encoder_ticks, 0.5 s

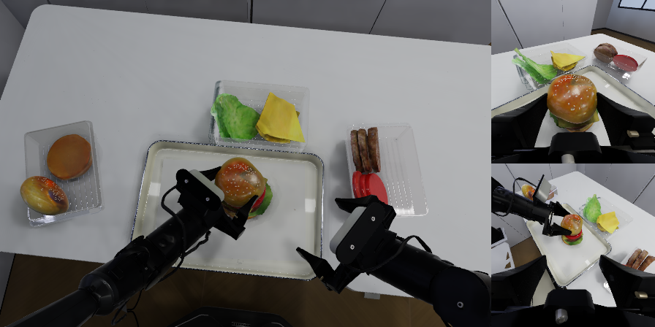R joints 18 70 -49 43 45 -62, 263 -107 175, 39 59 -70, 83 -56 -2, 96. L joints -36 91 -36 1 -23 -6, 339 47 83, 71 -51 -48, -56 -83 4, 82. Camera 156 11 759, 33 3 -95, 11 -99 1
2254,2844,1490,2541,2558,1339,96,1634,3085,1639,2062,1781,1981,82

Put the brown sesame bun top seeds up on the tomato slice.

2254,2844,1490,2541,2558,1339,97,1627,3101,1652,2065,1745,1975,79
